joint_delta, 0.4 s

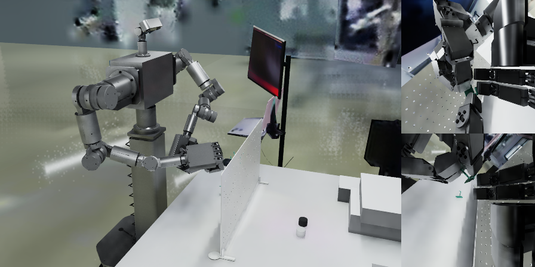R joints 94 -96 -103 -69 -32 -25 54, 351 -28 235, -6 61 -79, -95 22 24, 13, tips -111 -57 137, -101 -70 133, -77 -85 133, -51 -80 42, -35 -101 42. L joints -130 -95 -15 69 -60 -53 -38, 307 -31 221, 95 -30 3, -29 -94 -19, 13, tips -109 65 134, -100 78 132, -76 93 132, -46 83 42, -29 104 40. Camera 898 -1679 1015, -32 88 -34, 94 34 0

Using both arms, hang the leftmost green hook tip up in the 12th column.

R506513439416465623496498t500500500i500500500r500500499l500500499 L544554498526454583586497t500500500i500499500m500500500r500500499
